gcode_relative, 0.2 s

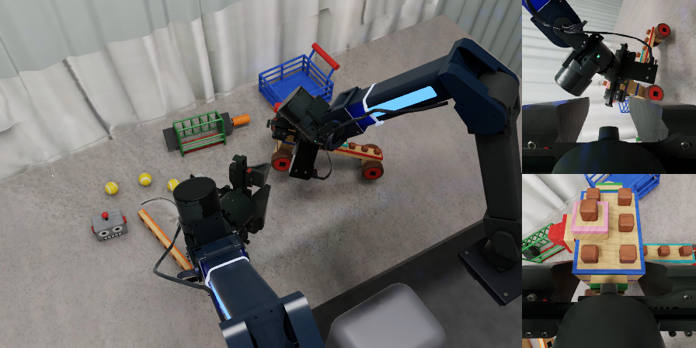R 442 -94 167, 63 -14 -76, -52 -81 -28, 63. L 282 84 306, 46 -84 -28, -27 17 -95, 45. Camera -169 354 1037, 51 -29 -81, -51 -86 -1

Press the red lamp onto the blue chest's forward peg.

T1 G91 G1 X-2.1 Y-4.5 Z-19.3 A-6.1 B1.4 C4.6 S22.3
T2 G91 G1 X0.0 Y0.0 Z0.0 A0.0 B0.0 C0.0 S45.1
